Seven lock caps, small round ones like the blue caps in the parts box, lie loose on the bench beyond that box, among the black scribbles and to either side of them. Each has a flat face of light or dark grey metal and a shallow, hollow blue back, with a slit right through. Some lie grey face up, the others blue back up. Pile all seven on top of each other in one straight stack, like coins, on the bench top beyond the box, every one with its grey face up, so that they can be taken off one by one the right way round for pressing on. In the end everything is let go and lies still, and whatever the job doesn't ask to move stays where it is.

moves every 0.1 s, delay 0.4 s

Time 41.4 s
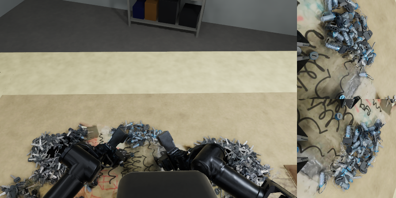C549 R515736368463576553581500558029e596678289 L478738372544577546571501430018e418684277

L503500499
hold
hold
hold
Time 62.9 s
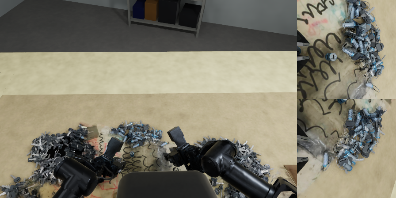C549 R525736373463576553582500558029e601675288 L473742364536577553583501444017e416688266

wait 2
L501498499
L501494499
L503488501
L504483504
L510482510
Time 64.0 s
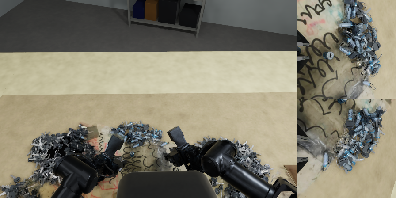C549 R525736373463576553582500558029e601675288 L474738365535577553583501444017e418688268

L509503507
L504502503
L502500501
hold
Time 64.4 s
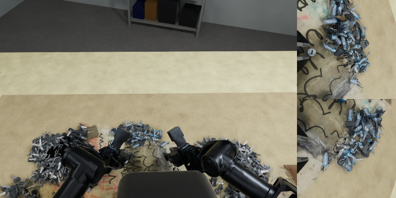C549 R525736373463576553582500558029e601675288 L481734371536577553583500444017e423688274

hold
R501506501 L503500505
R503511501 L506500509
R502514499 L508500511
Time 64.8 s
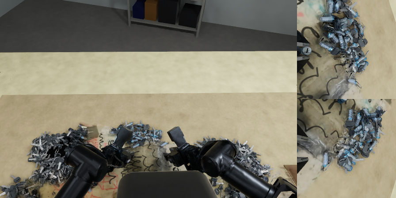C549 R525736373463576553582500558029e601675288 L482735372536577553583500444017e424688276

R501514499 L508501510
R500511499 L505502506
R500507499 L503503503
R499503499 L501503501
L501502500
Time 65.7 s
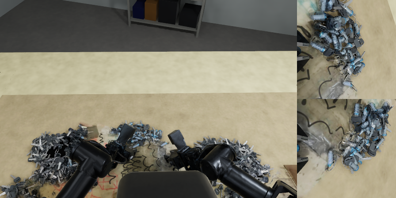C549 R526742373463576553582500557029e600676288 L485736376536577553583501444017e427687280

R500500499500500500494
R500500499500500500494
R500497499500500500504 L500500500500500500514
R499494499 L500500500500500500514
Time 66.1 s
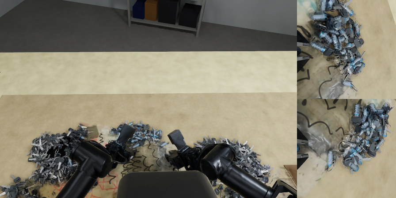C549 R526742373463576553582500558018e600676288 L485736376536577553583501444018e427687280

R500488500499500502500 L500497500500500500510
R500483501498500504500 L500493500
R501477503496501508500 L500484499502501498500
R499474503494501511500 L500477499504503496500
R500472503492502515500 L499471496508506491500
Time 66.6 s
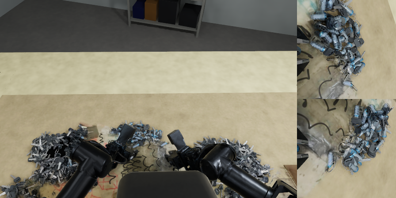C549 R526741372463577552581500558018e601675288 L485736376536577553583501444029e427687280

R498470502490502518500 L499465493511508487500
R499470502488503520500 L497462487514510485500
R498470501487504522500 L499458484516511482500
R496470501486504524500 L500458480517513480500
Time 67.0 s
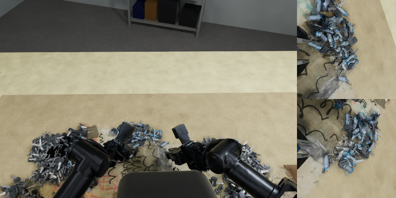C549 R525733372453575546581516557018e603674288 L486729376542572555580499441030e424687278

R495471499485504526500 L501458478518514479500
R492471498484504527500 L502460477518513479500
R490472497483504527500 L504462478517513479500
R488473496483504528500 L507466480517513480500
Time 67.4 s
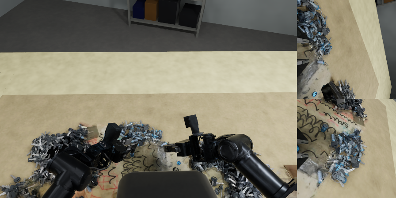C549 R522720371432565535572550548018e605672288 L488711372566546559569495428030e412685267

R488474496483504528500e485514495 L510469484517512480500
R487477495483503528500e482516494 L515478489514510482500
R486477495484504528500 L519485494512509484500
R486480494484504526500 L517494500508506489500
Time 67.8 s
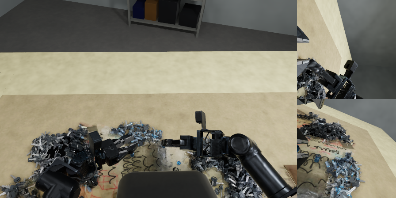C549 R518708369413541527548583529018e603674287 L490692363587506550550498413030e410685257

R486483493485503525500 L512501504505504492500
R486486493486502522500 L505501503503502496500
R487487494487502520500 L502500503
R488490495490502517500
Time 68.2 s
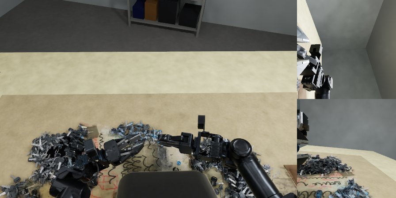C549 R512697367404510525511599506018e597679285 L497683358591476534537506407030e419690258

R490493495491502515500
R493495497493502511500
R495498498496501507500
R498498499498501503500
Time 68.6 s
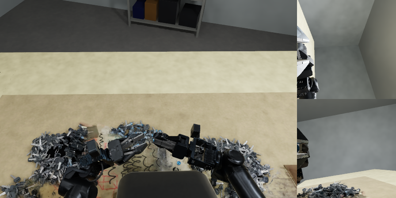C549 R507691365405485529481597488018e590684282 L499683358590470531535508406030e425692261

hold
hold
hold
R501498501
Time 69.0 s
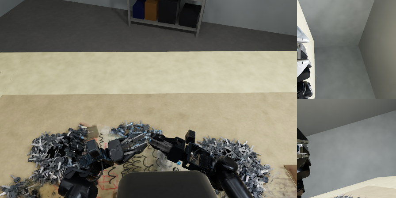C549 R504689364409475532468593480018e586687280 L499683359590470531535508407030e425692261

hold
hold
hold
L502503502
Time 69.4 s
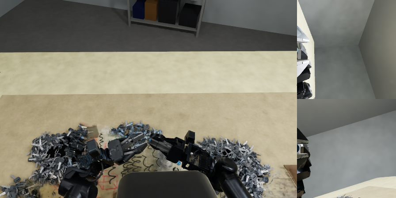C549 R504689363409475532467592480018e586687279 L499683359590470531535508407030e425692261

L505505504
L508506504
L510505504
L508503503
L505502501
L502501500e496498503
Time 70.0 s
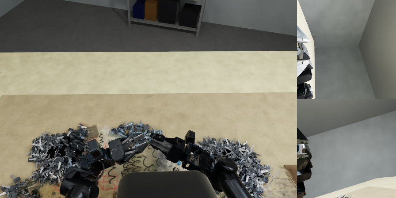C549 R504689363409475533467592480018e586687279 L500685360590470531535508407030e426692262

Le495498502
L500501499500501501482
L499500499500500500482
L499500499500500500487
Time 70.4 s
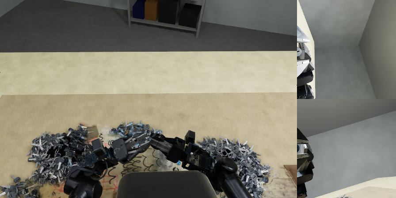C549 R504689364409475533467592480018e586687279 L502686361590469531535507407030e428693264

L499500500500500500495
L499500500500500500495
L499500500500500500495
R500500500500500500514 L499500500500500500505
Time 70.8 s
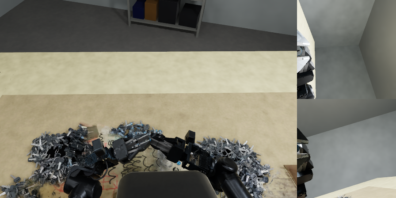C549 R504689364409475533467592480018e586687279 L502686361590470531535508407018e427692264

R500501500500500500513
R503502501500500500510 L498499499
R506503503 L497499498
R511506504501500498500 L492499497498499502500
R513508505502499497500 L488501497496497504500
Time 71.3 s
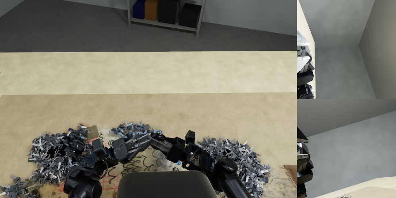C549 R504689364409475533467592480024e586687279 L502686361590470531535508407018e427692264

R516511506505499492500 L482509500492494509500
R517512506507499488500 L480518502488492513500
R520513505510499484500 L479527504486490517500
R521515505511498482500 L480533506484489519500
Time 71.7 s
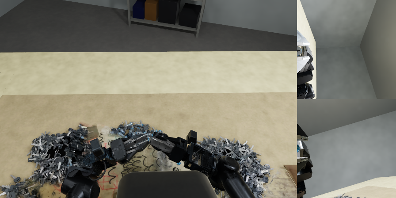C549 R507691364409475532468593481029e588686280 L500685361590472533536507407018e424691263

R522515504513497480500 L482539508482488521500
R522517503514497477500 L484541510482487522500
R521519502515497475500 L488541511481487522500
R521521502516497474500 L490541511481487522500
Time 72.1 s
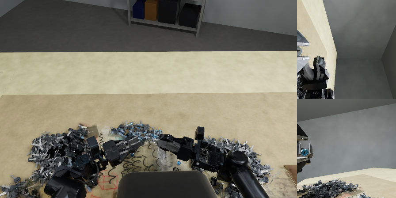C549 R513697366405490528487599490029e593682283 L492694363588497548548498412018e413687258

R519522500517497473500 L494537511483488521500
R518523500517497472500 L497536510484489519500
R516525497517496472500 L501531508486490516500
R514526496517496472500 L502528507487491514500
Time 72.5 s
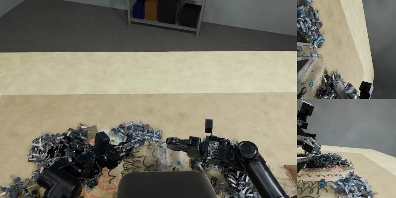C549 R522705367405517525520597510029e601677284 L484714368570539559566493426018e408684260

R511526495516496473500 L504519504491494510500
R509526495515496473500 L503511503494496507500
R507526495515496474500 L501506502497498504500
R505524494514496476500 L502501501
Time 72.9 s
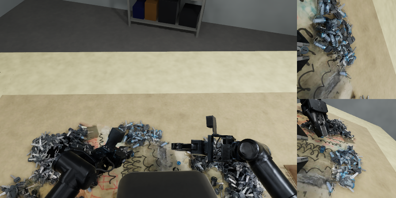C549 R530715368417548530556576534029e608673282 L481729371545569556579498439018e416686271

R502523493512496479500
R500522494511497481500
R498519495510497484500
R495516495508497486500
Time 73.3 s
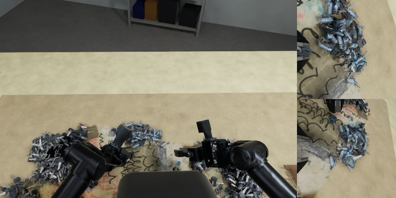C549 R535725367439569540577539550029e611672280 L482734372536577553583500443018e423687277

R495511496505498490500e492508499
R495506497503499494500
R497503499
R498502498
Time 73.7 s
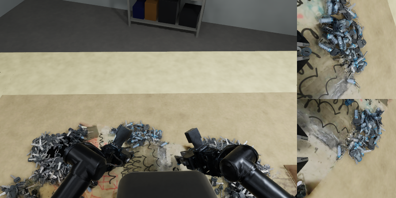C549 R537733367457576550582509557029e610673279 L482734372536577553583500444018e423687277

R499502499
R499501499
hold
hold
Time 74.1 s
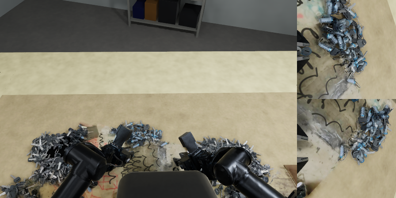C549 R536735366463577552582500558029e608675279 L482734372536577553582500443018e423687277

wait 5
R501507499 L503500504
R503512499 L506500508
R503516498 L507500511
R503515498 L506501511
R501511499 L504502508
R500507499 L502502504
R500503500 L501501502
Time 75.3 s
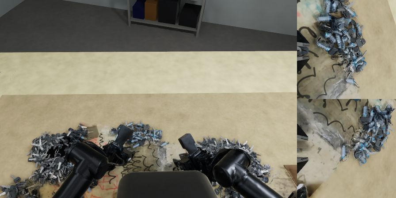C549 R536738366463577552581500558029e608676278 L483734373536577553583500443018e424687278

L500501501
R500501500500499500481
R500500500500499500481
R501500499500500500487
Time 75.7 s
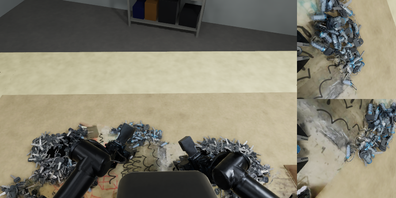C549 R536742365463577552582500558029e607676278 L485735376536577553583500444018e426687280

R501501499500500500494
R501501499500500500494
R501501499500500500494
R501501499500500500504
